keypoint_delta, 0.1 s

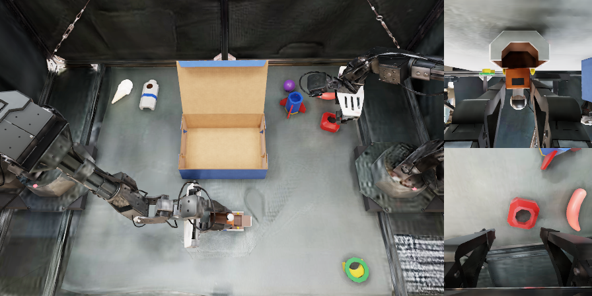R 320 741 469, -1 100 2, 13 -2 99, 60. L -1 778 173, 92 39 -1, 1 0 100, 27. Camera 828, -2 90 43, 100 2 0

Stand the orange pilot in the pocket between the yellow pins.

R506503512492500496510501501 L500500500500500485500500515
